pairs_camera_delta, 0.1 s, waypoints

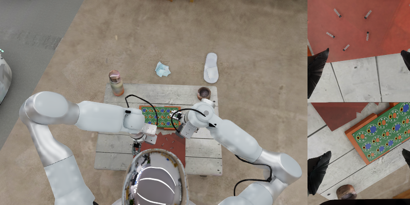R 127 101 1243, -18 18 97, -84 -54 -5, 94. L -60 212 1267, 7 48 88, -25 86 -45, 94. Camera 1602, -1 -46 -89

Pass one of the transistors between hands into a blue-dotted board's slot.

R: position x=+0 y=-3 z=+4 rotation rx=-0.5 ry=+6.3 rz=-8.4 | L: position x=-3 y=+1 z=+6 rotation rx=+0.7 ry=-0.4 rz=+4.6
